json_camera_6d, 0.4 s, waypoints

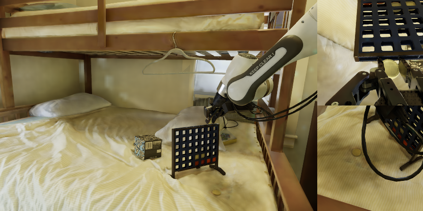R 248 72 931, -23 73 64, -92 5 -38, 30. Camera 572, 4 -98 -19
{"arm": {"position": [0.248, 0.072, 0.931], "rotation": [0.308, 0.681, -0.664, -0.924, 0.047, -0.380], "gripper": 0.030}}

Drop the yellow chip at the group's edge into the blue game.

{"arm": {"position": [0.248, 0.081, 0.932], "rotation": [0.307, 0.683, -0.663, -0.924, 0.047, -0.380], "gripper": 0.000}}
